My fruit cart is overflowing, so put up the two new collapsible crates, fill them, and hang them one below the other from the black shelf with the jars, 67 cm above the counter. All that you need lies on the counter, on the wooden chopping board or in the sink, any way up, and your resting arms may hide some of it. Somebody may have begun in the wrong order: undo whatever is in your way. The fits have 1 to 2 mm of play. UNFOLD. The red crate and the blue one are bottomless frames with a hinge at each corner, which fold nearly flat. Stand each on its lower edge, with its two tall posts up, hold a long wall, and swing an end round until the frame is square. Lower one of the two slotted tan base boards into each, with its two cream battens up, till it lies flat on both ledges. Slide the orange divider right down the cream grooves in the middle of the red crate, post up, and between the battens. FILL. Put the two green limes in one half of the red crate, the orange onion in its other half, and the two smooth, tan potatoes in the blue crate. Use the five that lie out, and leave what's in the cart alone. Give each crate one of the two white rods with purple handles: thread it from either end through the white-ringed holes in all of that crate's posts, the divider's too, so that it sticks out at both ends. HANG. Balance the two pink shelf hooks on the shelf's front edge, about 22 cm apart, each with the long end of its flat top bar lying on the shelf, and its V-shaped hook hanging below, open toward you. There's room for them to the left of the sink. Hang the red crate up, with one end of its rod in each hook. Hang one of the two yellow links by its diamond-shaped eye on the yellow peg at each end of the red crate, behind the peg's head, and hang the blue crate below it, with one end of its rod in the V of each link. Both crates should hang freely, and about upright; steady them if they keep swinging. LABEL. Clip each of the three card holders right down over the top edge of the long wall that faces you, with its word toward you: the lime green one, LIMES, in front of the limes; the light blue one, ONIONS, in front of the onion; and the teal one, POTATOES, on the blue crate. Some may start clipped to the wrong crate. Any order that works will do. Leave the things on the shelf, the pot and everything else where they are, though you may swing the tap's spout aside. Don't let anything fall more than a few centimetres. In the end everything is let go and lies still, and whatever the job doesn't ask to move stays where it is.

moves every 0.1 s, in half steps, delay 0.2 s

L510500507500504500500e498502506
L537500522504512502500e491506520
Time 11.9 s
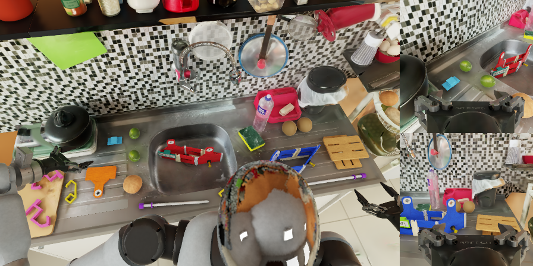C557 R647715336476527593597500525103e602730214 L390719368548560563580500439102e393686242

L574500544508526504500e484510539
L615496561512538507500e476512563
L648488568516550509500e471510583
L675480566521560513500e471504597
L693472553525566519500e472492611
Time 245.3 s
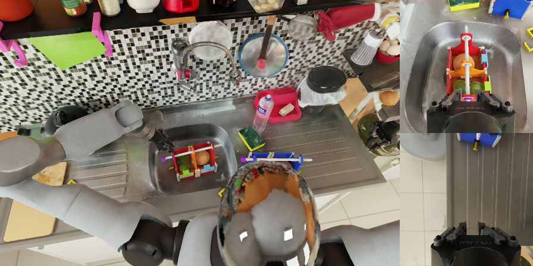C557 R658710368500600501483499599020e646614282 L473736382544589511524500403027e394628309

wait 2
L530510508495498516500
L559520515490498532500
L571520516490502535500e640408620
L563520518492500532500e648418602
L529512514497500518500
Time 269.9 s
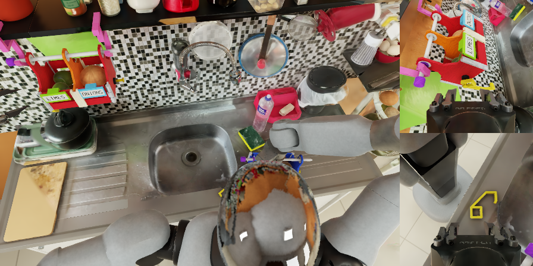C557 R547741341474594479437500578050e619608318 L376637368550540577509586450049e390647246

hold
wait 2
R490524493
R483548487
R483558479498498498500
R487556479
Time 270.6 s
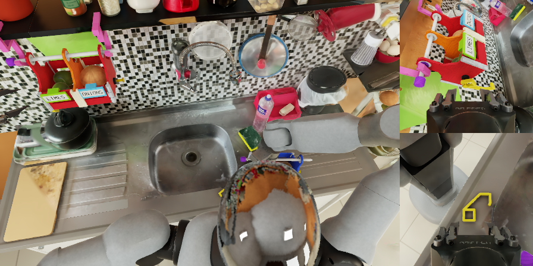C557 R542746343472594479437498577050e616611324 L376637368550540577509586450049e390646246

R491546485e498538532
R495536488e509538525
R492518494498502500471
R496506498500502500471
R500500502500500500478
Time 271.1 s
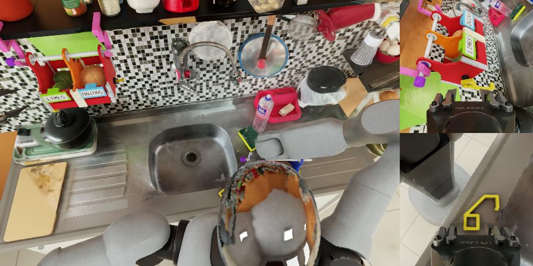C557 R540757339474594478436500577046e614619331 L376637368550540577509586450049e390646246

R500500500500500500489
R500500500500500500489
R500500500500500500489
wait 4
R500474500
R500446500
R485422521512490501490
R470416536520480501490
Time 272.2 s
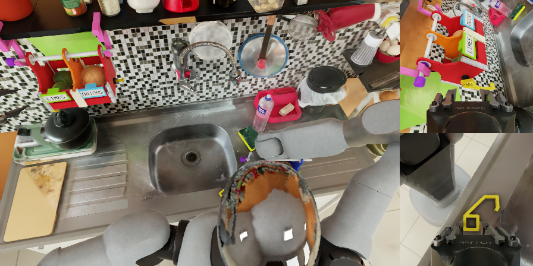C557 R539754339474594477436501577032e614618331 L376637368550540577509586450049e390646246

R449414559534466502490e479456473
R434418576546456501490e471462480
R419416582550450503490
R417416581550448503490
R417416583550448503490
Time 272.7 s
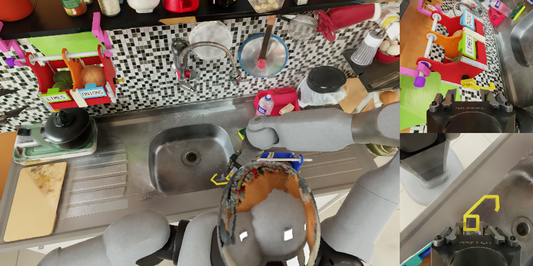C557 R528734352477597497418482555032e611607323 L376637368550540577509586450049e390646246

R417416581552448501490e476482493
R418414578554448503490e488492497
R412414569552446505490
R416414561552446503490
R417412559554446501490
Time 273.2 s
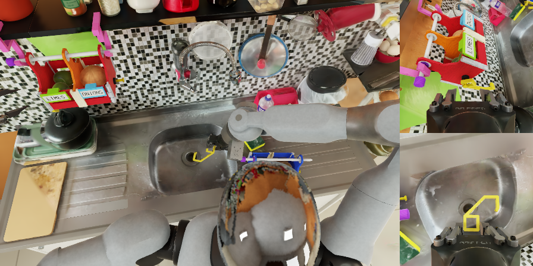C557 R508713373468590529406467498032e604602321 L376637368550540577509586450049e390646246

R419412552554446501490e504508508
R419412546554444501490e513518517
R420414538552444505490
R422414534552446503490
R426414526552448503490
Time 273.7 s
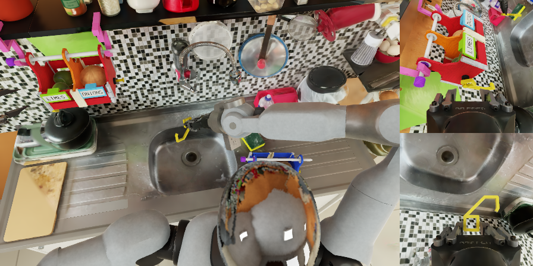C557 R486690387446569548423483438032e603601321 L376637368550540577509586450049e390646246

R427416524552446503490e507520520
R431420516552446503490e505526526
R431414514552448505490
R431410508554446503490
R431414508554446501490
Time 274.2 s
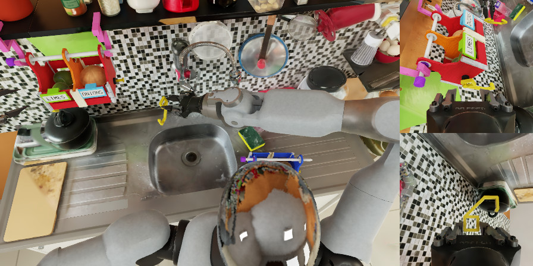C557 R466668391421545541465522409032e603605325 L376637368550540577509586450049e390646246

R435418508552448503490e468524534
R436418506552450503490e462530542
R446430505540460504490
R458442506530470504490
R480470507516486501490
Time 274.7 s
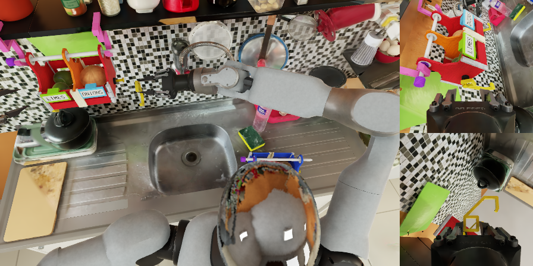C557 R449647390406529515507563423032e597609331 L376637368550540577509586450049e390646246

R492488508
Re502508506
Re504508506
hold
hold
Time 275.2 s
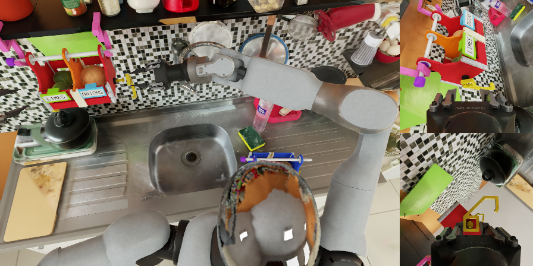C557 R445642390404527509514571431032e592611334 L376637368550540577509586450049e390646246

hold
R508498502500498502490
R512496503500496504490
R500500504
R484502499e499522516
R474504495e493522518
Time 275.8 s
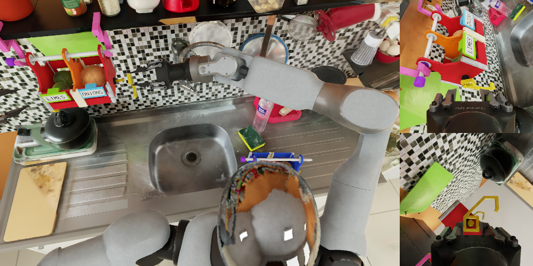C557 R446641391404526507514571431032e593612335 L376637368550540577509586450049e390646246

R472500490
R472500492
R472500494
R478506495e493520516
R484512497e499526518
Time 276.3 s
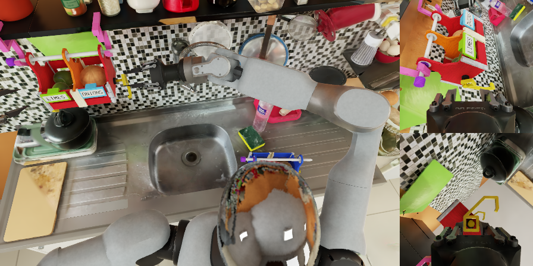C557 R441641390404526507514571431032e591615337 L376637368550540577509586450049e390646246

R490508497
R494502498
R496500498
R496500498
hold
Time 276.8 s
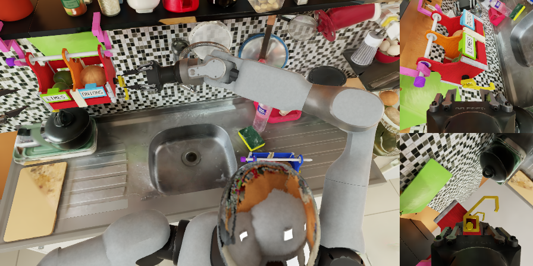C557 R439643390404526507514571431032e590618339 L376637368550540577509586450049e390646246

hold
hold
hold
R500500500500500500518
R500500500500500500518
R500500500500500500514
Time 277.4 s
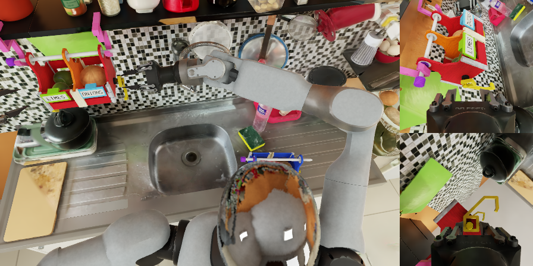C557 R439643389404526507514571431033e590618339 L376637368550540577509586450049e390646246

hold
hold
hold
hold
R524494497 L527484485
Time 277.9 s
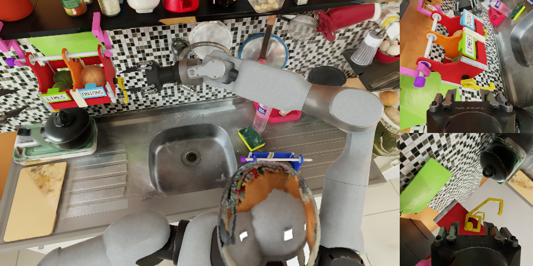C557 R439643389404525507514571431048e591618339 L376637368550540577509586450049e390646246

R548488495 L552468469496500500500
R586488495496506500500 L589462457492502502477
R607496492492512498500 L613468456488502503477
R623518489482522493500 L628482461486504505484e556448437
R627534485476528491500 L634494465486504505500e563442439
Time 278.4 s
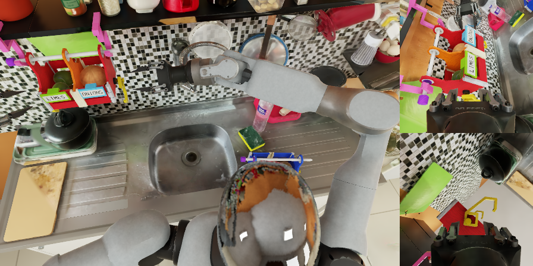C557 R450641389404526509512569429048e600617335 L388630361549542576510584447036e395643239

R629542481474530491500 L636514472484502505500
R629544481474530491500 L638522476484502503500
R631546481474532491500 L639530478484504503500
R631544483474532491500e577492408 L637532480484504505500e562452465
R629544481474532491500e569494406 L637536482484504505500e566448470
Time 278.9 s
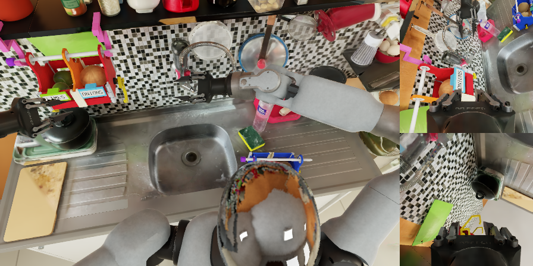C557 R482650387411537527496552415048e626615319 L420629354548552570508578437027e409632225

R629542485474534491500 L633542483482502505500
R629542485474532491500 L633548485482502503500
R629542485474532491500 L631548487484504505500
R629542485474534493500 L629554489484504505500
R627540485474534493500 L629554489484502505500
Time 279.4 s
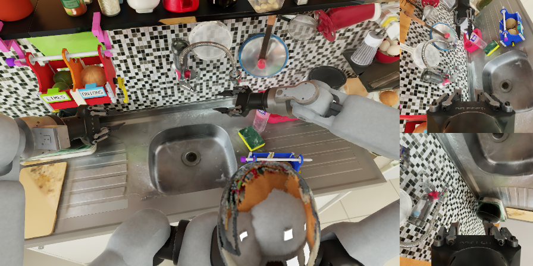C557 R515662383426553541473532409048e642616297 L453637350548562562506569428027e422622219

R627540485474532493500e527504417 L627558489484502505500
R627538487474532493500e515494417 L623562491484502505500
R631540487474534491500 L620566495484502505500e506454536
R629540487474534491500 L618566495484502505500e499450548
R627540487474534493500e499492438 L620568495484504503500
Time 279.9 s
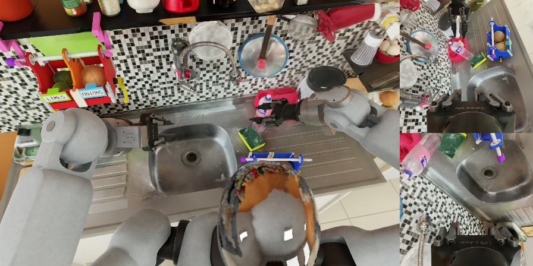C557 R548673380444569546448514416048e650618278 L485649349547570554504559419027e431611222

R627538489474534495500e468446430 L616570497486502505500
R633540489474536491500 L612574498486502505500e525426582
R637538492475536489500 L610574500486502505500e520426601
R633540487474534491500e431424472 L612576500484504505500
R635540488474536491500e426424490 L610576504486504505500
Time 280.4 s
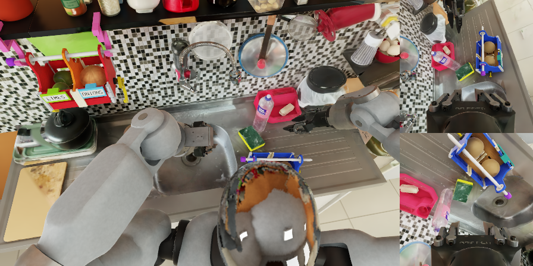C557 R580684377464583542426501433048e646611265 L515664350546577544503549413027e437595238

R637542488472536490500 L608574508486502505500e559438631
R635540490472536490500 L606576510486502505500e552450649
R635542490474536491500e429444550 L608578510486504501500
R635544486474536491500e428450568 L603580514488502501500
R637544486473536488500 L597584519490502503500e582494647
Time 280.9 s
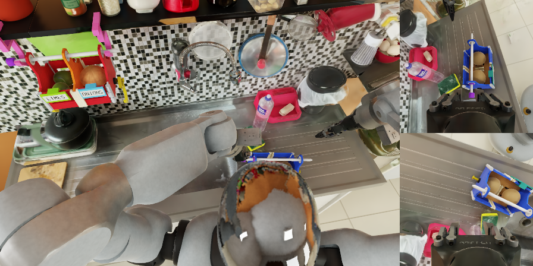C557 R612695374481594529409495458048e630596267 L543684352544583534500537407027e453580270

R635544488473534488500 L593588525490502503500e567512662
R631542487472534490500e441492617 L585594527488502501500
R633542485472534490500e438506633 L576596532490502499500
R611532490478528491500 L556576529492502500500e522556647
R587524493484522491500 L541560520494500500500e507554617
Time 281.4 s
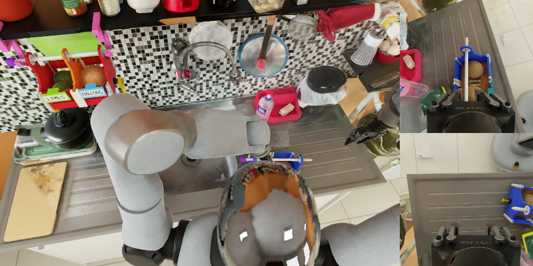C557 R644706370495600508401496488048e616590288 L566707359543587525499529404027e473581304

R544512498494510496500e481512547 L525524511
R518504499 L510506501
L504496500
hold
hold
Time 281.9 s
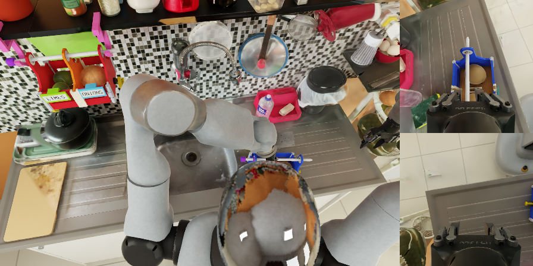C557 R658710369500600500400500500048e610593303 L572717362543588523499526403027e476590325

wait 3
L512524507
L523550513
L528560510e511560581
L526552509e504560576
L516528505498500498474
L506510500498500500474
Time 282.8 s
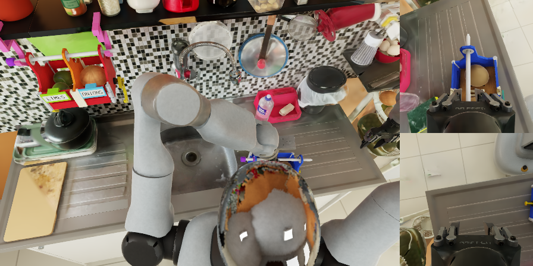C557 R658710369500600500400500500048e610593303 L576726365542588523498526404027e479596334

L502498500500500500483
L502500498500500500491
L502500498500500500491
L502500496500500500491
L502486498
L500470498
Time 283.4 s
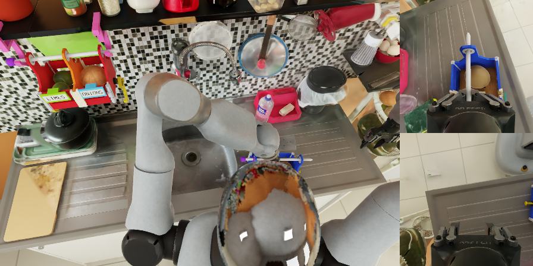C557 R658710369500600500400500500048e610593303 L578728366543588523499526403010e478600339

L502448502e460496502
L506432506e454494499
L510454509
L508478508
L504492506
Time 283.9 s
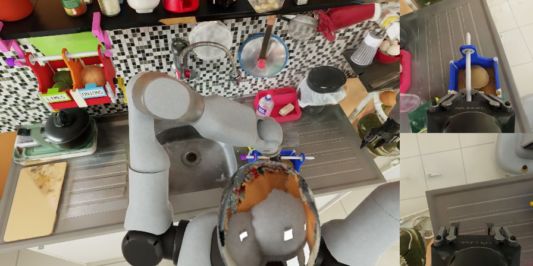C557 R658710369500600500400500500048e610593303 L577720364542588522498525403010e473599338

L504492506
L504492506
L504492506
L504492506
L502496504
L502498500
hold
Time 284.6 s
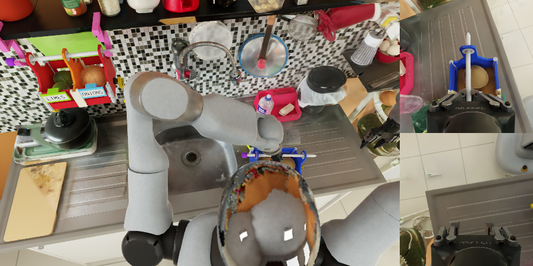C557 R658710369500600500400500500048e610593303 L577718365542588523499525403010e472598338

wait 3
L468488504
L437474509500498500491
L407466515502496500491
L395466510504496502491
L389464508506496502491e414464427
L391464506506496502491e423462412
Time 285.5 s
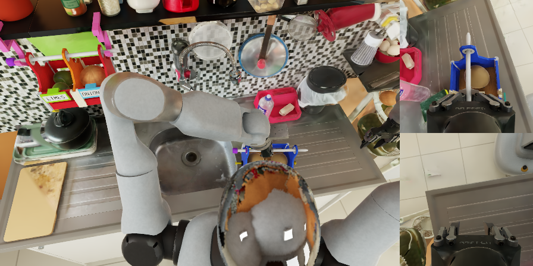C557 R658710369500600500400500500048e610593303 L565712368543587525500527404010e459595333

L389464508510496503491
L389466510510496501491
L391466506510496501491e425486400
L391466506512496503491e440484384
L391462510516496503491
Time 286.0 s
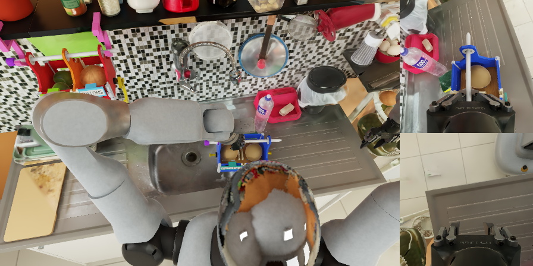C557 R658710369500600500400500500048e610593303 L538701371542585533503535406010e436591313

L391464508516496501491
L393464506518496501491e434522386
L394466504518496503491e451524377
L391464506522494503491
L393464506522494501491
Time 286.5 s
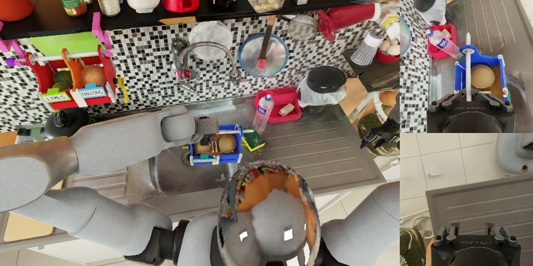C557 R658710369500600500400500500048e610593303 L512690374540579547505549413010e418594285

L396464502524496501491e455564379
L396464502526496501491e469568374
L394464502528494502491
L396464502528494502491
L396464500530496502491
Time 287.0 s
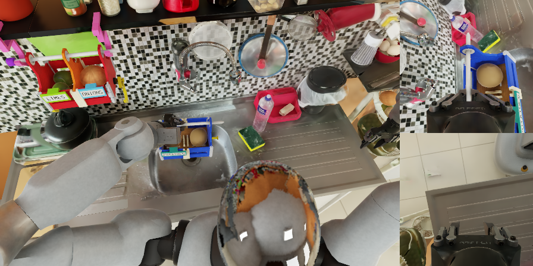C557 R658710369500600500400500500048e610593303 L484679376536566565506568427010e407609254

L392464500532494502491
L392464498534494502491
L392462498534494502491
L390462496536494502491
L386460496538492502491
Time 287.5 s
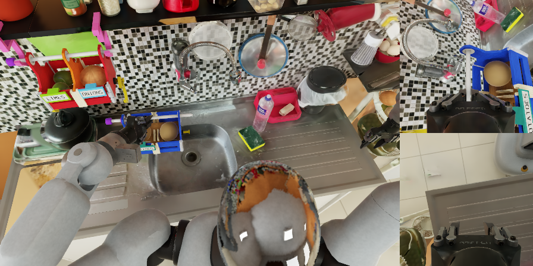C557 R658710369500600500400500500048e610593303 L458669376533546583504587450010e410630226

L386460494540492502491
L388460492540494502491
L386460490542494500491
L385460488544494502491
L401468484536494502491
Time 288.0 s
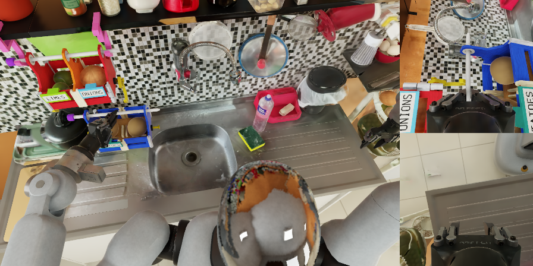C557 R658710369500600500400500500048e610593303 L432659375529516594500599484010e417649212

L419474485528494500491
L458486492516498499491
L484494499506498498491
hold
L504496500
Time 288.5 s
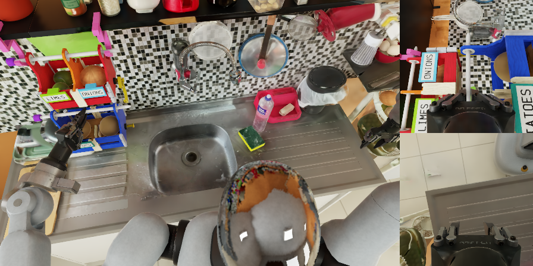C557 R658710369500600500400500500048e610593303 L413653372526493596497600508010e417665210

L504496500
L502496500
hold
hold
hold
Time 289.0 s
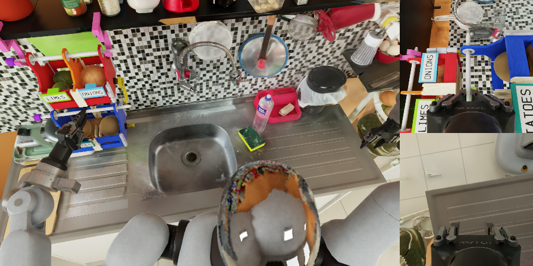C557 R658710369500600500400500500048e610593303 L413653372526493596497600508010e416665210

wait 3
L501502516
L502504530
L502504540
L494502542
L490506539
L490510535
